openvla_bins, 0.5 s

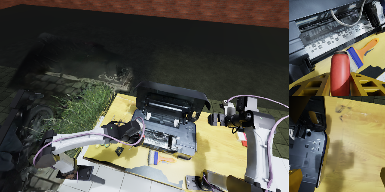R 428 142 661, 2 22 98, 100 5 -3, 94. L -24 265 718, 53 38 76, 72 26 -64, 21. Camera 904, 3 -65 -76

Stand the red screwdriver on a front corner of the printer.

128 128 128 128 128 128 255 119 117 132 73 94 94 0
